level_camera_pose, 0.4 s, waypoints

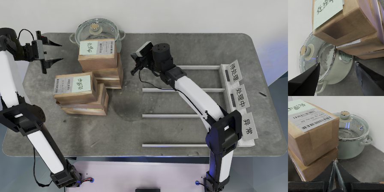R -46 645 506, -70 38 60, 65 0 76, 0. L -358 638 519, 67 56 48, 2 64 -77, 50. Camera 902, 0 90 44, 100 0 0
R489661377430538560565500576000 L411659380567556548502564423050

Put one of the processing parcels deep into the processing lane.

R489661377426537556561500579000 L416654373539579548507549413050
